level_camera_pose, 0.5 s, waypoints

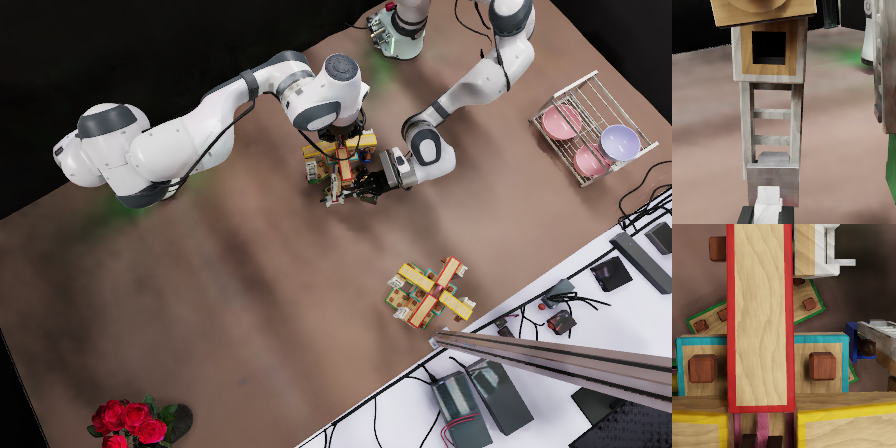R 10 1042 488, 1 100 0, 98 -1 21, 6. L 35 1213 385, -94 23 -25, -23 12 97, 12. Camera 1329, 0 97 23, 100 0 0
R502760372501600500598499521006 L509803346406523475477512597012

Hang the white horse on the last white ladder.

R502761372500600500598500522023 L509803346406523476478512597031
